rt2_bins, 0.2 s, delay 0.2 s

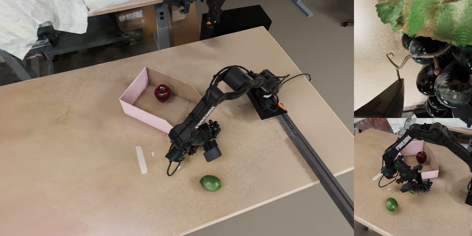R 267 98 46, -66 -18 -73, 10 -98 15, 34. Camera 535 447 878, -16 -50 -85, -95 31 0

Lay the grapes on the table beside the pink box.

0 126 128 127 128 132 127 144
